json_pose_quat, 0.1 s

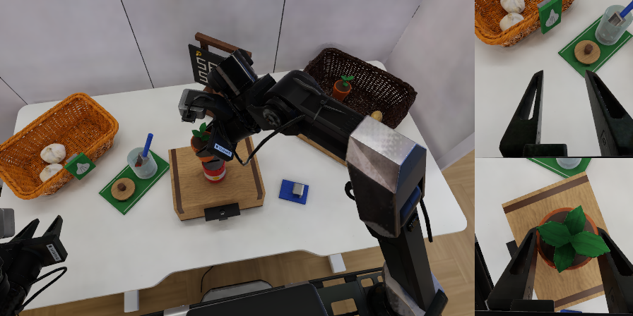R 360 17 237, 22 60 -77, 93 -36 -1, 50. L 254 328 214, 85 -1 -53, -1 -100 1, 39. Camera 45 7 757, 46 -9 -89, -18 -98 0
{"right": {"position": [0.360, 0.017, 0.237], "rotation": [0.196, -0.775, -0.533, -0.278], "gripper": 0.050}, "left": {"position": [0.254, 0.328, 0.214], "rotation": [0.007, 0.876, -0.002, 0.483], "gripper": 0.039}}

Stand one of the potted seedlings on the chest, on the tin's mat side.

{"right": {"position": [0.354, 0.052, 0.235], "rotation": [0.203, -0.760, -0.549, -0.283], "gripper": 0.007}, "left": {"rotation": [0.007, 0.876, -0.001, 0.482], "gripper": 0.040}}
